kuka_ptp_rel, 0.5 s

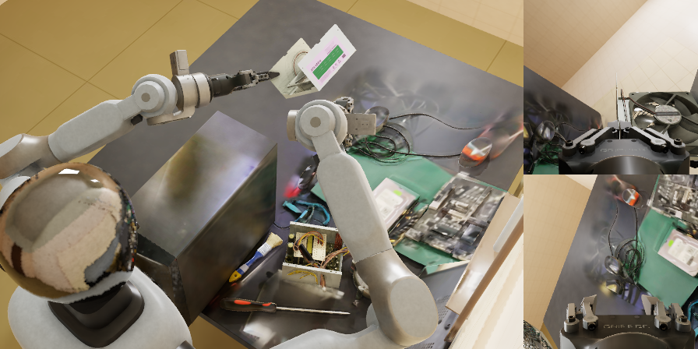R joints 18 70 -37 87 146 26 78, 676 10 412, 68 18 -71, -57 -47 -67, 60. L joints 37 -33 -11 -112 -120 15 -35, 653 212 446, 91 -36 -20, -11 -67 73, 2. Camera -145 -450 1473, 44 39 -81, 66 -75 0

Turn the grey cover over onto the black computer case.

R: PTP_REL {A1 -0.19, A2 -0.47, A3 -6.81, A4 -0.11, A5 -0.62, A6 -0.81, A7 1.13}
R: GRIP(74.3)
L: PTP_REL {A1 2.28, A2 5.57, A3 -0.92, A4 2.07, A5 4.57, A6 7.41, A7 12.25}
L: GRIP(0.0)
